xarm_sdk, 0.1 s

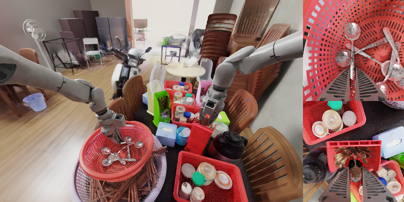R 563 -284 236, 11 -4 -99, 60 80 3, 35. L 504 216 116, -2 -23 -97, -98 17 -2, 13. Base. Camera 53 25 746, 81 1 -58, 1 -100 1
right.set_servo_cartesian([562.5, -283.8, 235.7, 178.1, 6.4, 143.0])
right.set_gripper_position(245)
left.set_servo_cartesian([503.9, 216.3, 116.1, -178.7, -13.0, -100.3])
left.set_gripper_position(95)
base.move(0.0, 0.0, 0.0)

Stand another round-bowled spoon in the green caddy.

right.set_servo_cartesian([566.0, -283.8, 224.6, 178.8, 6.1, 142.9])
right.set_gripper_position(0)
left.set_gripper_position(0)
base.move(-0.1, -0.3, 0.0)
